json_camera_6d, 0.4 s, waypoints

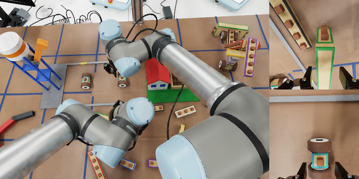R -67 -73 863, 5 41 91, 100 -5 -3, 48. L -107 128 746, -39 23 89, -27 90 -35, 48. Camera 828, -5 -41 -91
{"right": {"position": [-0.067, -0.073, 0.863], "rotation": [-0.031, -0.911, 0.411, 0.998, -0.048, -0.033], "gripper": 0.048}, "left": {"position": [-0.107, 0.128, 0.746], "rotation": [0.878, 0.380, 0.290, -0.272, 0.896, -0.350], "gripper": 0.048}}

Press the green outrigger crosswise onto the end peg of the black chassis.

{"right": {"position": [-0.067, -0.074, 0.863], "rotation": [-0.030, -0.911, 0.411, 0.998, -0.048, -0.033], "gripper": 0.048}, "left": {"position": [-0.118, 0.120, 0.736], "rotation": [0.662, 0.749, -0.013, -0.716, 0.627, -0.306], "gripper": 0.048}}
